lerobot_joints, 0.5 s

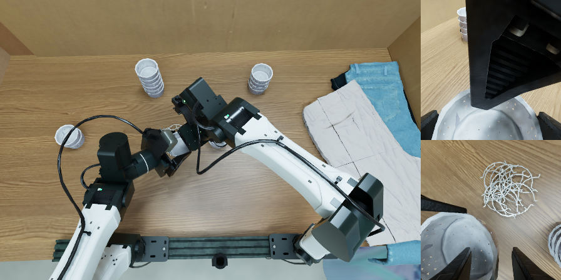R joints 44 105 92 -50 -11 8, 304 81 199, 18 44 -88, 64 -73 -24, 31. L joints -5 60 29 -2 44 23, 280 108 193, 54 -74 -39, -80 -59 1, 75. Camera 75 32 801, 33 -2 -94, -2 -100 1
{"right_j1.pos": 44.0, "right_j2.pos": 104.6, "right_j3.pos": 92.2, "right_j4.pos": -50.4, "right_j5.pos": -11.4, "right_j6.pos": 8.0, "right_grip.pos": 34, "left_j1.pos": -5.1, "left_j2.pos": 59.6, "left_j3.pos": 28.6, "left_j4.pos": -1.7, "left_j5.pos": 43.6, "left_j6.pos": 22.9, "left_grip.pos": 83}

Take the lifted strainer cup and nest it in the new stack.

{"right_j1.pos": 44.3, "right_j2.pos": 106.0, "right_j3.pos": 92.4, "right_j4.pos": -50.5, "right_j5.pos": -11.1, "right_j6.pos": 8.6, "right_grip.pos": 36, "left_j1.pos": -5.1, "left_j2.pos": 59.6, "left_j3.pos": 28.6, "left_j4.pos": -1.7, "left_j5.pos": 43.6, "left_j6.pos": 22.9, "left_grip.pos": 66}
